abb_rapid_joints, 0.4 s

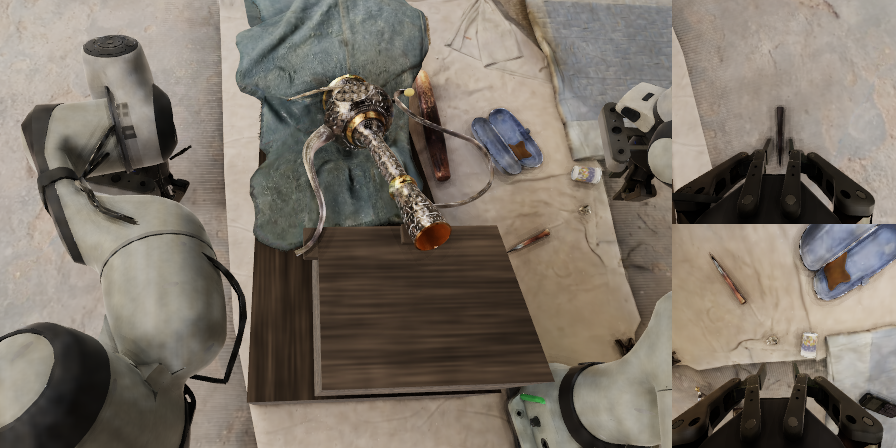R joints 79 -16 -102 -147 -45 142 -70, 395 -645 92, -5 -15 -99, 99 -12 -4, 46. L joints 75 -70 -104 -129 -75 101 -149, 378 245 19, -24 6 -97, 23 97 1, 30. Camera -1 -2 885, 37 -10 -92, -4 -100 9
T_ROB_R: MoveAbsJ [78.7,-16.3,-101.8,-146.9,-44.8,141.9,-69.5], vmax, fine, tool0;
T_ROB_R: g_MoveTo 45.9;
T_ROB_L: MoveAbsJ [75.0,-70.3,-103.6,-128.9,-75.0,101.1,-149.2], vmax, fine, tool0;
T_ROB_L: g_MoveTo 29.9;

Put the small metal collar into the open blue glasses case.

T_ROB_R: MoveAbsJ [65.9,-21.0,-94.2,-149.0,-41.6,143.3,-81.2], vmax, fine, tool0;
T_ROB_R: g_MoveTo 45.5;
T_ROB_L: g_MoveTo 29.6;
